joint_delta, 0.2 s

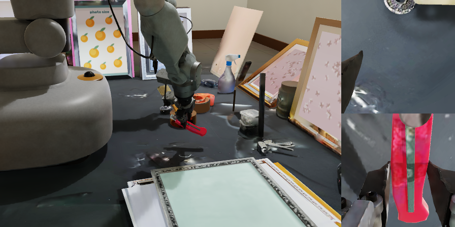R joints 1 52 -87 71 -13 10 -12, 447 -120 94, 18 46 -87, 62 63 47, 29. L joints -43 -71 133 -87 -112 27 5, 418 241 206, -7 5 -100, -77 -64 2, 80. Camera 158 -1218 600, 19 91 -38, 98 -20 0

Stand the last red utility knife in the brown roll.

R478484517510537507525471 L499516514496515488507501
